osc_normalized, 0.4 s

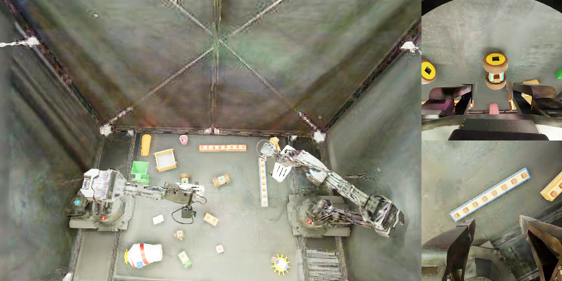R 158 -266 224, 18 21 -96, 89 -46 7, 51. L 107 115 92, 45 10 -89, -10 99 6, 48. Camera -219 11 1244, 44 0 -90, 3 -100 2

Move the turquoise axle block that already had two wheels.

[0.000, 0.000, 0.000, 0.000, 0.000, 0.000, -1.00, 0.030, 0.035, -0.050, -0.013, -0.028, 0.050, -0.89]
